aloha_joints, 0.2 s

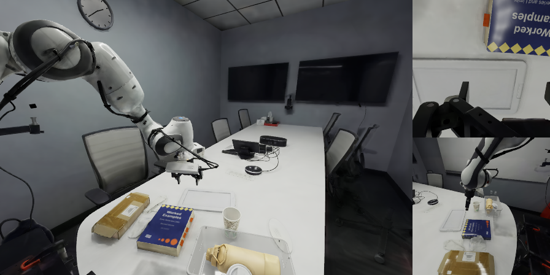R joints -7 36 0 -109 14 155 -45, 671 -71 210, 19 9 -98, -42 91 0, 88. Camera 105 -544 649, 81 52 -26, 54 -84 -1
[-0.117, 0.633, -0.007, -1.895, 0.246, 2.709, -0.793, 0.99]

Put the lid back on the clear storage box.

[-0.103, 0.724, 0.026, -1.805, 0.274, 2.758, -0.768, 1.00]
